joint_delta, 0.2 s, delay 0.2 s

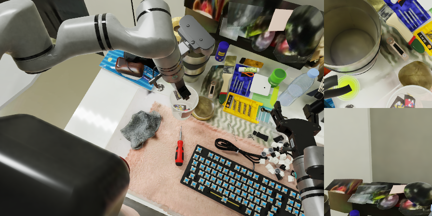R joints -9 121 -56 -103 -102 -60 117, 422 -319 228, 92 27 -27, 28 -96 -1, 64. L joints -86 -110 117 52 122 83 -208, 408 -44 140, 20 -13 -97, -54 -84 0, 17. Camera 89 -128 753, 37 17 -91, 40 -92 -1

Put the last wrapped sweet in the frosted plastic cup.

L485446512393506424563483
